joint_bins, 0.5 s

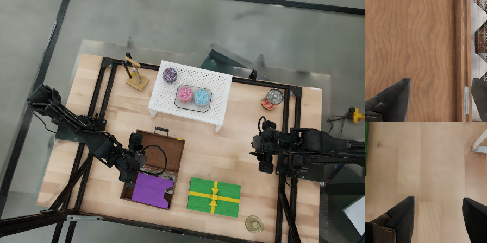R joints 2 54 59 -66 1 1, -1 -244 218, 0 46 -89, 100 0 0, 33. L joints -27 80 55 -48 -16 -19, -101 183 132, 9 -39 -92, -99 8 -13, 42. Camera -198 -5 1147, 27 4 -96, 16 -99 0

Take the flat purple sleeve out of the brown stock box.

128 128 128 128 128 128 108 91 150 132 136 136 85 133
